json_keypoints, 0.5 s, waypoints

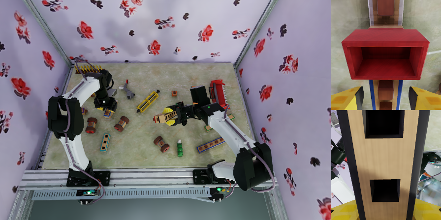R 234 -68 205, 1 91 -41, -83 -22 -52, 31. L 355 248 56, -9 2 -100, -21 -98 0, 48. Camera -121 -44 912, 48 -3 -88, -2 -100 2
{"right": {"points": [233.1, -177.6, 253.5, 255.0, -62.2, 218.0, 212.6, -73.7, 191.5]}, "left": {"points": [365.4, 245.3, 175.6, 348.0, 215.0, 56.0, 362.2, 281.1, 56.3]}}

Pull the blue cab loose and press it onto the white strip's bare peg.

{"right": {"points": [224.0, -184.0, 262.9, 225.5, -71.1, 221.1, 208.2, -75.9, 212.4]}, "left": {"points": [361.9, 245.4, 180.6, 344.1, 215.1, 60.9, 358.4, 281.4, 61.2]}}
